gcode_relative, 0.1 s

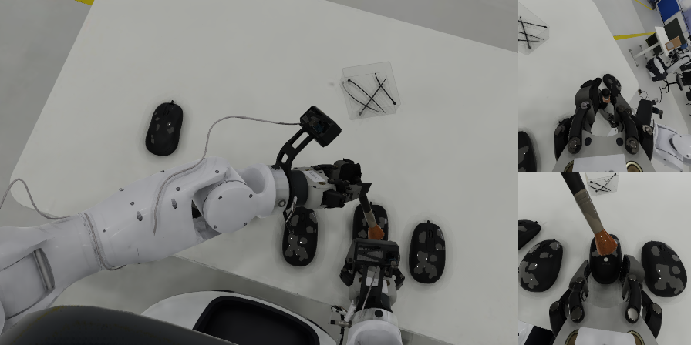R 420 -141 29, 88 19 -43, 21 -98 0, 56. L 480 -84 156, 46 -78 -41, -52 -62 59, 14. Camera 137 -27 1121, 31 10 -95, 31 -95 0

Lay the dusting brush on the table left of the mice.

T1 G91 G1 X1.0 Y0.1 Z0.2 A0.0 B0.0 C0.0 S14.6
T2 G91 G1 X0.5 Y0.5 Z0.7 A0.0 B0.0 C0.0 S0.0
